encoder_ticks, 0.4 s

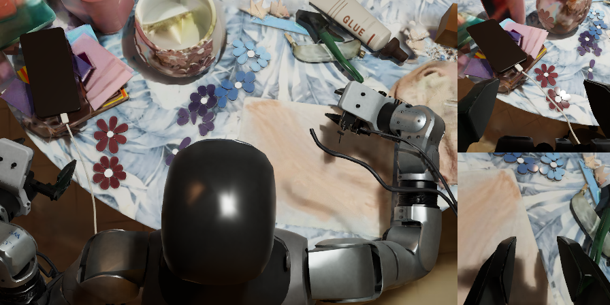R joints -24 -39 -5 6 -2 8 73, 297 -174 70, 38 66 -64, 92 -37 16, 37. L joints 15 40 76 -52 -14 78 -84, 157 284 188, 76 -28 -58, -35 -94 -1, 82. Camera -26 -2 1053, 23 1 -97, 5 -100 0
1773,1600,1991,2120,2029,2138,2883,37,2213,2501,2917,1460,1891,2930,1087,82

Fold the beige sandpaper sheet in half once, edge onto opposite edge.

1655,1584,2109,2273,1986,2039,2892,37,2213,2501,2917,1460,1891,2930,1087,82
